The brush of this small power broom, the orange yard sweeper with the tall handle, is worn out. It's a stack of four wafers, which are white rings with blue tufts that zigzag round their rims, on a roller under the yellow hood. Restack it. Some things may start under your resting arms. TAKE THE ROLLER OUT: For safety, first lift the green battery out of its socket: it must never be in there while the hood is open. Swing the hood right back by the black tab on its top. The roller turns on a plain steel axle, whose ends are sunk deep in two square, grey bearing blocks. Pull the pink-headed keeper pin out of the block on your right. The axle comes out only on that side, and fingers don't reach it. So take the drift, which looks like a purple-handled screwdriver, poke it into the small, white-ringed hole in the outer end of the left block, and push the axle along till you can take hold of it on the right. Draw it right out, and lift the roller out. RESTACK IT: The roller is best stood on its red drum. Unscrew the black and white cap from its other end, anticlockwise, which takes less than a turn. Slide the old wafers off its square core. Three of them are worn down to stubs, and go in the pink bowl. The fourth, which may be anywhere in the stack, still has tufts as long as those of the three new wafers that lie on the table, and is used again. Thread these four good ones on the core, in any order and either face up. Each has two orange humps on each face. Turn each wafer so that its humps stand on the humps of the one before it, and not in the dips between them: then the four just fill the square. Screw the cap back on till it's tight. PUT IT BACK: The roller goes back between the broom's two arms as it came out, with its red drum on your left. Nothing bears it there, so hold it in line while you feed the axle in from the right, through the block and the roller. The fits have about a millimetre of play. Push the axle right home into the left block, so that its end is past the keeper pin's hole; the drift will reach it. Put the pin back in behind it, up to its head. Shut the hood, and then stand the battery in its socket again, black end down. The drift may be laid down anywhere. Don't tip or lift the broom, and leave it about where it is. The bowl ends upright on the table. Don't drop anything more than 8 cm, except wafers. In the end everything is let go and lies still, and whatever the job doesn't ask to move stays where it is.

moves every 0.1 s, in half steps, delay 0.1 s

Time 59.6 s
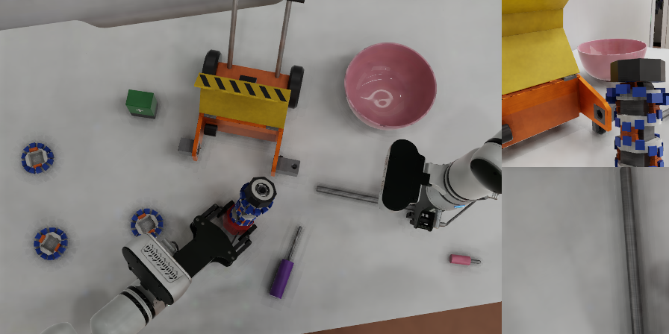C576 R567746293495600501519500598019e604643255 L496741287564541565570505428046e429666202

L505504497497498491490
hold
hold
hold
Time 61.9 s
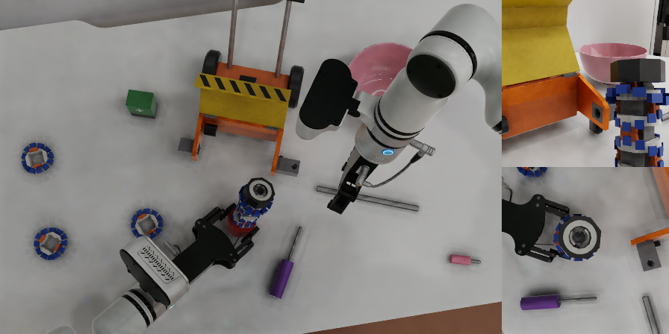C576 R530713294484597482538523590058e584632274 L497741286565539565571500429045e431666203

R447498502493506505500
R447498500493506507500
R433498501491510507500
R423496500491508509500
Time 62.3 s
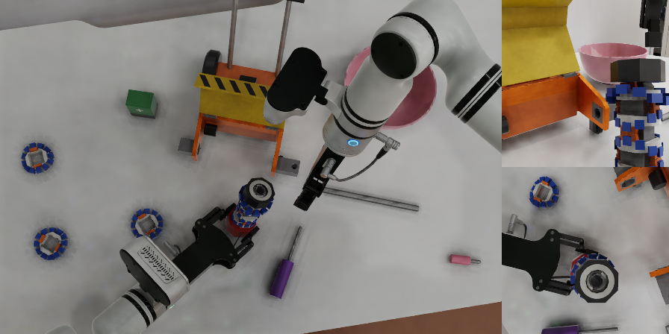C576 R519714294479595477542530585058e574632276 L497741286565539565571500429045e431666203

R447498500493504507500
R458500499493504505500
R458500499493506503500
R460500498495504503500
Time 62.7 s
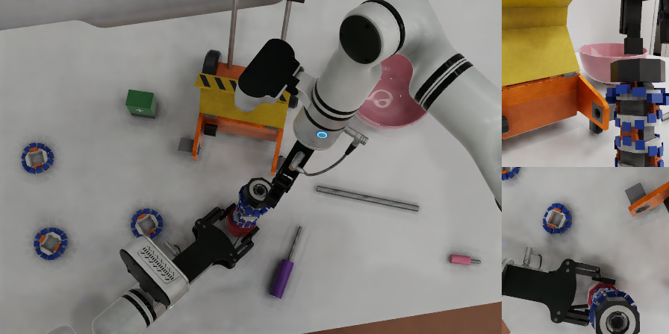C576 R509714294475593473545536582058e565632277 L497741286565539565571500429045e431666203

R472508496
R479514495499502504500
R485510495
R493512495
